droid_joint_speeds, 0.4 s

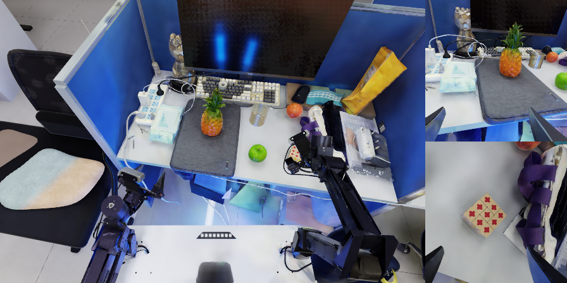R joints -5 66 47 -31 5 -33, 319 -351 128, 59 -15 -79, 30 -87 39, 88. L joints -11 1 3 -4 13 -4, 232 224 164, 92 -39 -7, -38 -92 10, 88. Camera -116 19 902, 54 -1 -84, 0 -100 1

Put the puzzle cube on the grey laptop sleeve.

[0.05, 1.05, 1.20, -1.05, 0.02, -0.74, 0.00, 0.00, 0.00, 0.00, 0.00, 0.00, 0.00, 0.00]
